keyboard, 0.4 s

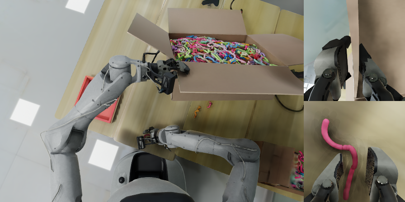R -22 1108 -17, -57 82 0, -18 -13 98, 28. L 136 652 229, 99 12 6, -5 77 -63, 7. Camera 1123, 1 99 17, 100 -1 0

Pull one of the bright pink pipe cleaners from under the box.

R> d1 r42 s7 z3 L> x7
